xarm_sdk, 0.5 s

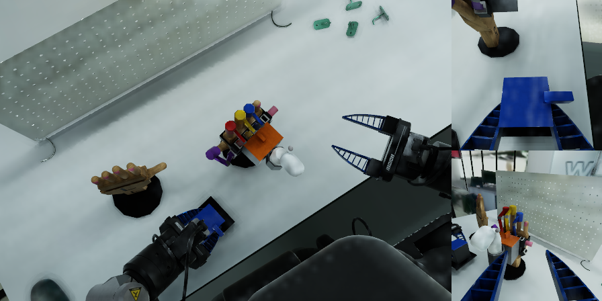R 236 -290 235, 80 59 -10, 60 -79 11, 57. L 239 27 61, 16 -77 -62, -98 -20 0, 52. Camera 189 9 1055, 17 -10 -98, -53 -85 0
right.set_servo_cartesian([236.2, -290.4, 235.5, 130.1, -81.4, 86.6])
right.set_gripper_position(471)
left.set_servo_cartesian([238.9, 26.8, 60.8, -179.9, -51.6, -78.5])
left.set_gripper_position(431)

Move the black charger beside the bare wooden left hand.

right.set_servo_cartesian([244.1, -230.0, 194.6, 132.6, -84.6, 111.9])
right.set_gripper_position(464)
left.set_servo_cartesian([274.5, 158.4, 80.1, -179.6, -53.1, -76.2])
left.set_gripper_position(347)
